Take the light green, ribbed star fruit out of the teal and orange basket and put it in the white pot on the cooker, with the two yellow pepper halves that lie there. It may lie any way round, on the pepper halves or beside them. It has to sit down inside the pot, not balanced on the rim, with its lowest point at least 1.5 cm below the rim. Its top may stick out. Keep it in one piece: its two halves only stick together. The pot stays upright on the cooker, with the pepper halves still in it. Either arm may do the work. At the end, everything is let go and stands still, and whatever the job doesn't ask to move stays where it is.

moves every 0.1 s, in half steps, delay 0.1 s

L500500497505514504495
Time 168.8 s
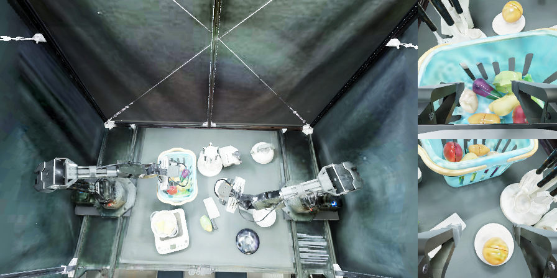C564 R521759310445572541462522410064 L470766332568571518498478598064

L500498497509528509495
L502496499508532511490
L507488500507530510490
L508488497509532509490
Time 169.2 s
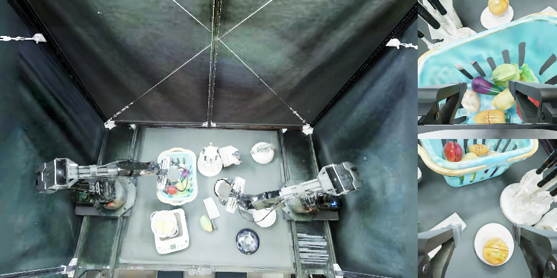C564 R521759310445573541462522410064 L470767331564576509521472594052

L508488497509532509490
L509488499510532510492
L507488500510534510500
L507488500511536509500
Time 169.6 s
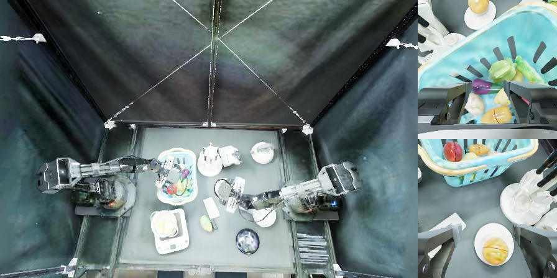C564 R521759310445573541462522410064 L471767330559581500543468584042

L507486503511534509500
L507488500511534509500
L506488498513536511500
L507490500513536511500
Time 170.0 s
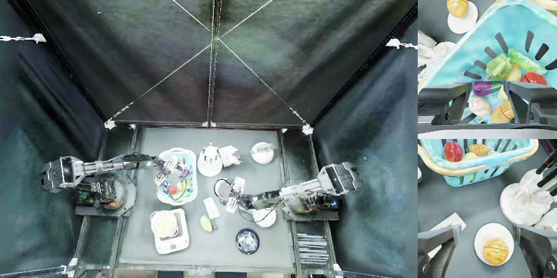C564 R521759310445573541462522410064 L471766330552585493564466569042

L507488500513536511500
L506490501513536511500
L506488498513538511500
L508488497513538511500
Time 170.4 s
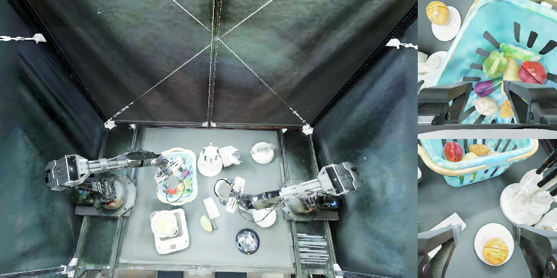C564 R521759310445573541462522410064 L472766329543590489581468550042

L507490495513538511500
L508488494511538509500
L509488491511538509500
L509490491513538511500
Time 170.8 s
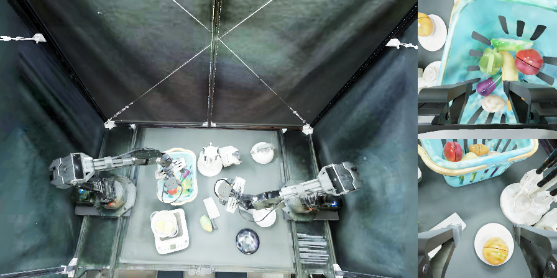C564 R521759310445573541463522410064 L473765329533594487592472528042

L507490490513540511500
L507490493513540511500
L506492491513540511500
L507496490509526506500
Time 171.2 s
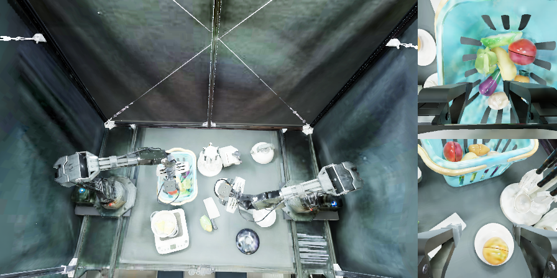C564 R521759310445573541463522410064 L473765329522597488598479503042

L507502490504514502500
L509504491503508500500
L511504492502508499500
L510506490502508499500
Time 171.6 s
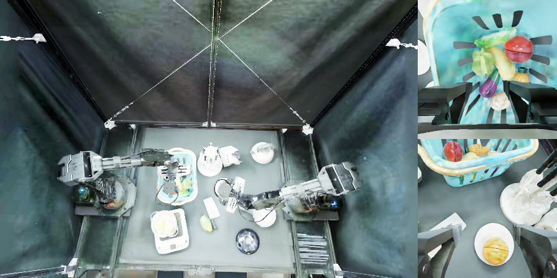C564 R521759310445573541463522410064 L474767327518598489598481496042

L509502491500506497500
L507498493
L505496494
L503496493
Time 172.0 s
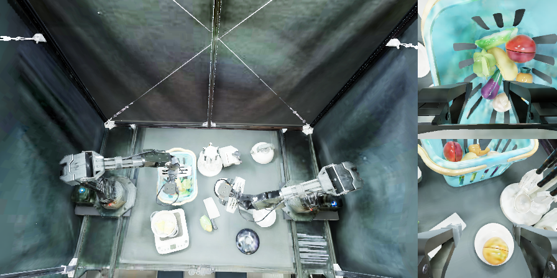C564 R521759310445573541463522410064 L475768327519598490598481494042

L504494492
L501494492
L501496492
L501496492
L503494493
L503494493
L501496492
L501496492
L501494492
L501494492
L501496492
L503496493
L513520493
L524538493
L526544491
L517540490
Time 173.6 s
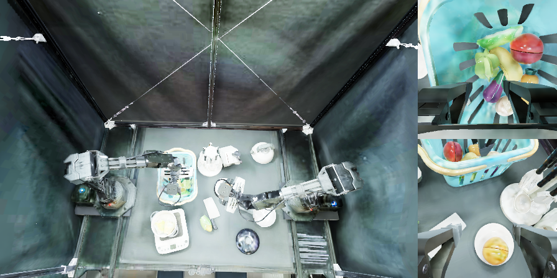C564 R521759310445573541463522410064 L478774327519598490598481494042

L510534490
L507526493
L504520492
L501512492
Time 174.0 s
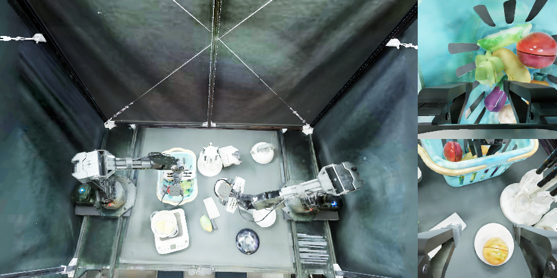C564 R521759310445573541463522410064 L479780327519598490598481494042

L500510493
L500512493
L501510492
L501510492
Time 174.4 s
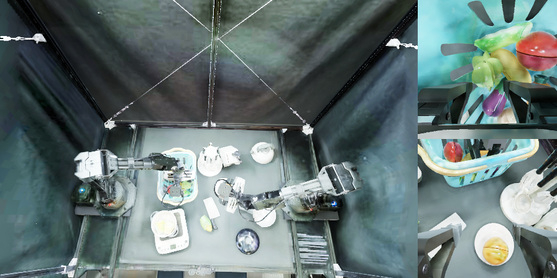C564 R521759310445573541463522410064 L479782327519598490598481494042

L501510492
L500508493
L499504491
L500500493
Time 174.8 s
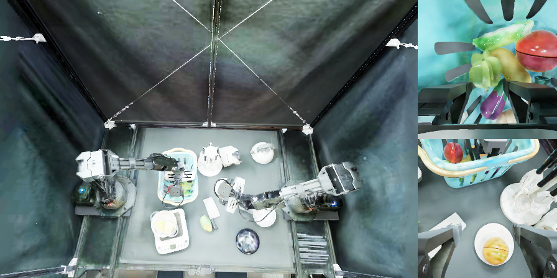C564 R521759310445573541463522410064 L479784327519598490598480494041

L499498491498502501495
L499498491498502501495
L499498491498502501490
L501494492500502500490
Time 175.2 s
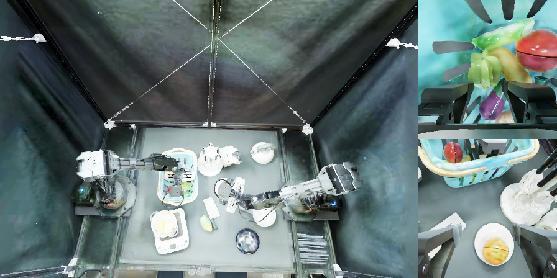C564 R521759310445573541463522410064 L479784327519598490598481494034

L501494492500502500490
L501494492500502500490
L503494490499500498490
L502494489499500498490
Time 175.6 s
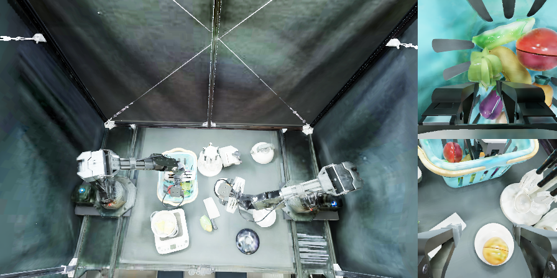C564 R521759310445573541463522410064 L479785328518598490598481493019

L503494490499502498491
L499494491498502501492
L500494490497502500495
L501494492499502498493
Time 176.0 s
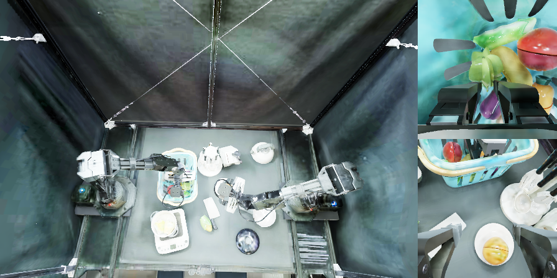C564 R521759310445573541463522410064 L479785327518598490598481493014

L501494492499500498495
L501494492499500498495
L501494492499502498505
L501494492
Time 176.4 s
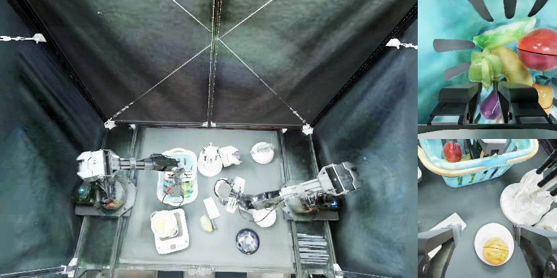C564 R521759310445573541463522410064 L479785327518598490598481493014

L501494492
L499496491
L501494492
L501494492
L500494490
L500496490
L501494492
L500494490
L501494492
L500494493
L500494490
L501494492
L501494492
L501494492497500500514
L501494492497500500506
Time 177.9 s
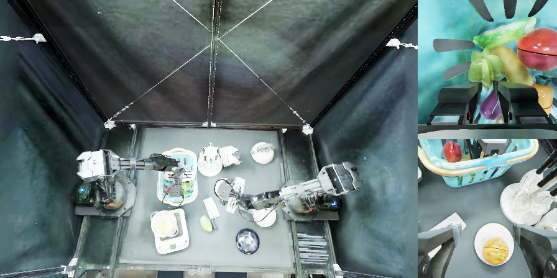C564 R521759310445573541463522410064 L479785327518598490598481493018

L500494490
L501496494
L503494493
L503494493
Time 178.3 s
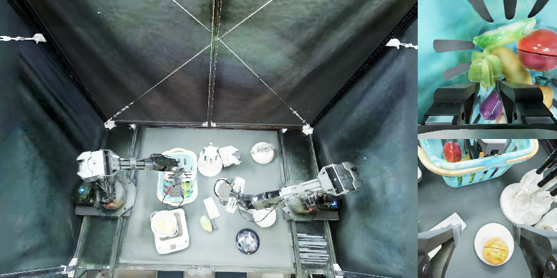C564 R521759310445573541463522410064 L479785327518598490598481493020

L503492493
L498482494
L497472495
L497450495499502498521
L496430498500502497521
L499420491501504494512
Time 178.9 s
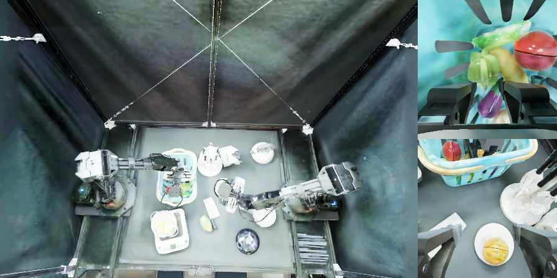C564 R521759310445573541463522410064 L477780326516598488598483492040

L501416484501506494500
L502438486501504494500
L506462488
L508476494
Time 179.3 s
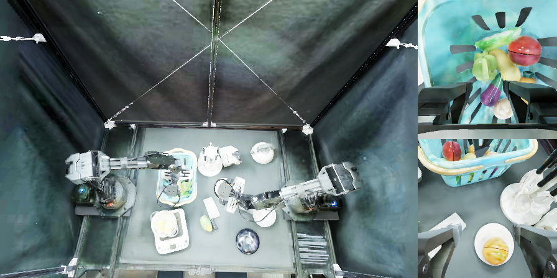C564 R521759310445573541463522410064 L476772325516598489598483490041

L509478496
L508480494
L509480496
L507482495
L507482495
L507482495
L507482495
L508480497
L507482495
L509480496
L507482495
L508482497
L507482495
L509480496
L508480497
L507482495
L508480497
L514500492
L519514489501502494500
L520522486
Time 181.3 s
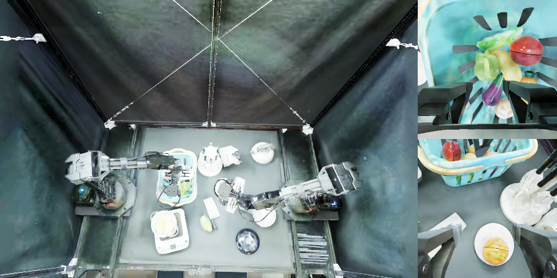C564 R521759310445573541463522410064 L478773325517598489598481490041

L511528487
L506524491
L503520490
L501512492
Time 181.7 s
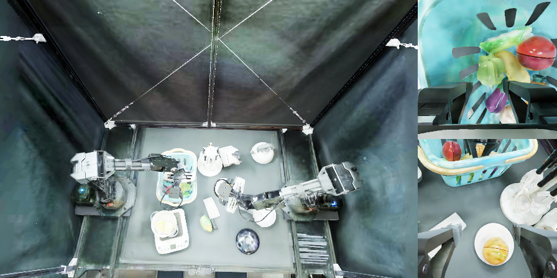C564 R521759310445573541463522410064 L480778324518598490598481490041

L500512490
L500512493
L501506492
L501506492
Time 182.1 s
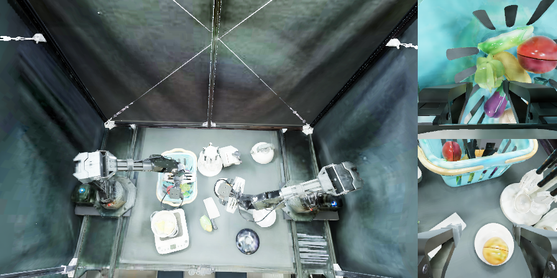C564 R521759310445573541463522410064 L479781324518598490598481490041

L501508492
L501506492
L501502492
L501496492
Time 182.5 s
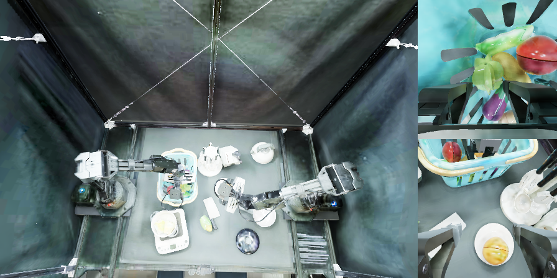C564 R521759310445573541463522410064 L480782324518598490598481490041

L501498492
L501498492
L501498492
L501498492
L501498492
L501498492
L499498491
L500496493
L501496492
L500498493
L501496492
L500496493
L503496493499504498495
L501496492499502498495
L500498493497502500490
L500496493497502500490
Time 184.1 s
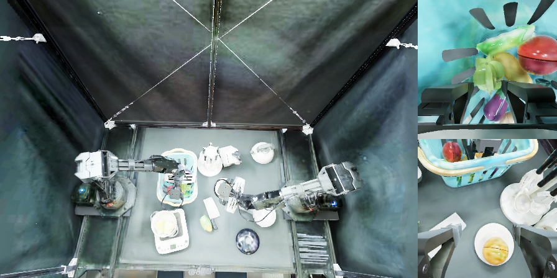C564 R521759310445573541463522410064 L480782324519598489597480489036

L497496492498502501490
L497498495498500501490
L497498495498500501490
L499496496500500500490
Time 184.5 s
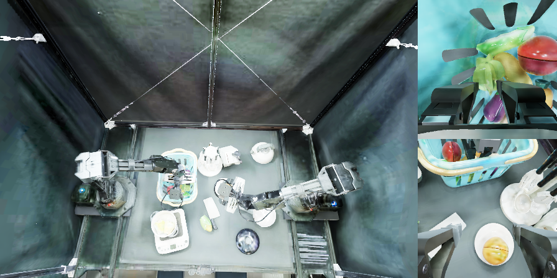C564 R521759310445573541463522410064 L480782324518598489597481489022

L499496496500500500490
L499498496500500500492
L499498496499500498493
L499496496499500498495
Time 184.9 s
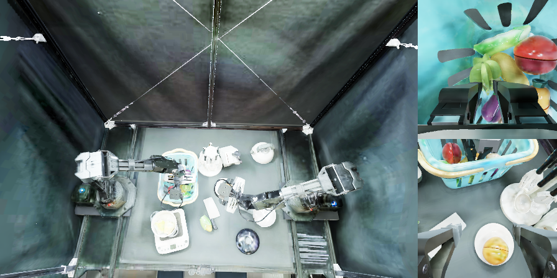C564 R521759310445573541463522410064 L480782324518598489598481489013

L499496496499500498495
L499496496499500498505
L499496496
L499496496
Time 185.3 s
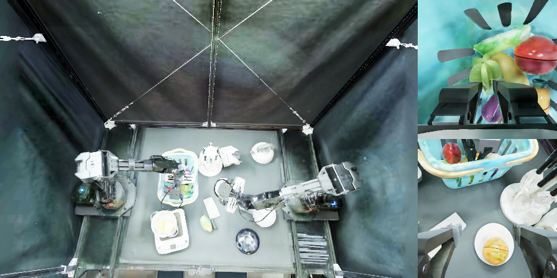C564 R521759310445573541463522410064 L480782324518598489598481489013

L501496494
L499496496
L499496496
L501496494
L499496496
L499496496
L498498494
L499496496
L499496496
L499496496
L499496496
L499490496
L499482496
L499476496
L502468496
L503460498
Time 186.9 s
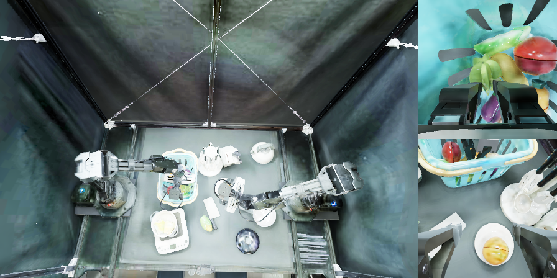C564 R521759310445573541463522410064 L479782323516598488598482489013

L509452499
L508450497
L509450499
L509460499
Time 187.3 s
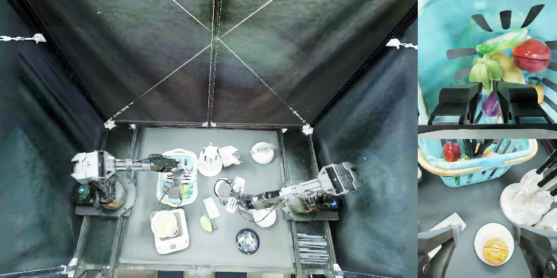C564 R521759310445573541463522410064 L479778323516598488598483489013

L509472499
L509478499
L509480499
L509480499
L507480500
L509478499
L510480500
L509480499
L507480500
L509480499
L509480499
L509480499
L507454500
L509430499
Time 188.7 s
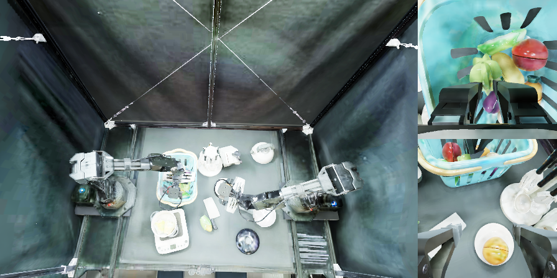C564 R521759310445573541463522410064 L479775323516598488598483489013

L508402497
L509382499
L500376486
L492376471
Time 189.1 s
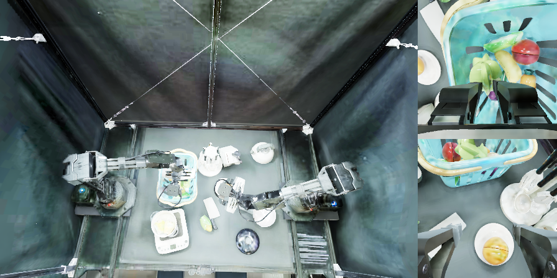C564 R521759310445573541463522410064 L479759323516598488598483490013

L477392447502506496500
L466408428500512497500
L463436421501516494500
L463458424500516493500
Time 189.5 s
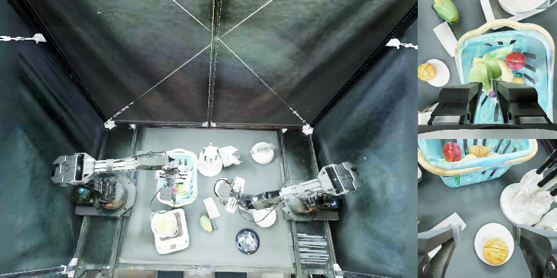C564 R521759310445573541463522410064 L474745312516598488597483484013

L465474434499514496500
L462484434499512498500
L460490430499514498500
L461492435499514498500
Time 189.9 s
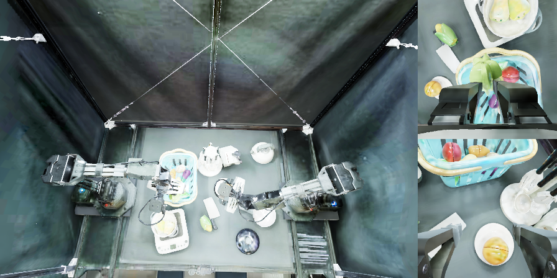C564 R521759310445573541463522410064 L468743300516598486595481476013

L461494435500514497500
L460494430500514497500
L463494435499514498500
L467506440499512498500
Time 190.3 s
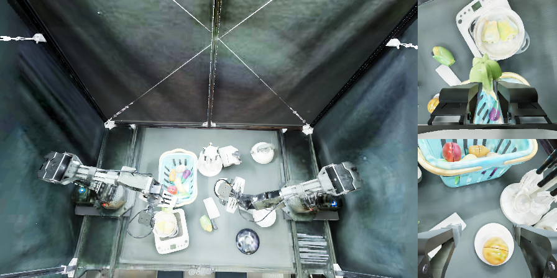C564 R521759310445573541463522410064 L462743288515598485593481468013

L470516451499508498500
L473518455499508498500
L478514462499508498500
L485506476
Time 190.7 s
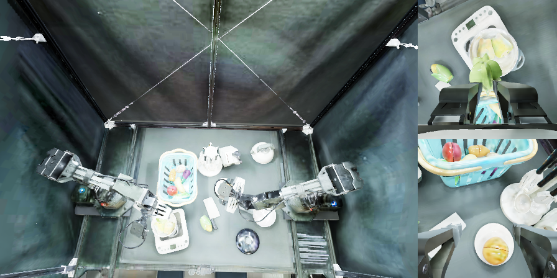C564 R521759310445573541463522410064 L458746281514598485591481464013

L493508487
L495514493
L497514495
L498514494
